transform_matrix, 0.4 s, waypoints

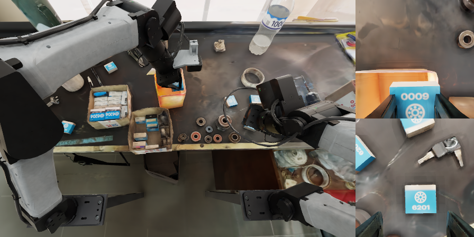R 255 -279 71, 42 -16 -89, -42 -91 -3, 62. L 372 -17 127, 4 -42 -91, -100 -10 0, 37. Camera 52 -2 548, 41 -3 -91, -2 -100 2
right matrix: 0.806 -0.422 0.416 0.255 -0.389 -0.906 -0.164 -0.279 0.447 -0.030 -0.894 0.071; gripper: 0.062
left matrix: 0.085 -0.995 0.044 0.372 -0.904 -0.096 -0.417 -0.017 0.420 -0.004 -0.908 0.127; gripper: 0.037

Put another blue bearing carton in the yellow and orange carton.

right matrix: 0.826 -0.410 0.388 0.256 -0.373 -0.912 -0.171 -0.288 0.424 -0.004 -0.906 0.037
left matrix: 0.089 -0.995 0.042 0.373 -0.904 -0.098 -0.415 -0.014 0.417 -0.001 -0.909 0.118; gripper: 0.033
